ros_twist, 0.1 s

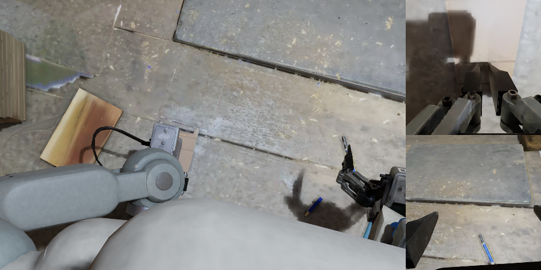R 300 -207 238, 81 12 -58, 14 -99 -1, 101. L 175 135 22, 8 1 -100, 7 -100 0, 10. Camera 101 41 1204, 15 4 -99, 26 -97 0

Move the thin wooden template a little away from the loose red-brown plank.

right_twist: {linear: {x: 0.000, y: 0.000, z: 0.000}, angular: {x: 0.00, y: 0.00, z: 0.00}}
right_gripper: {position: 0.101}
left_twist: {linear: {x: 0.000, y: 0.000, z: 0.000}, angular: {x: 0.00, y: 0.00, z: 0.00}}
left_gripper: {position: 0.004}
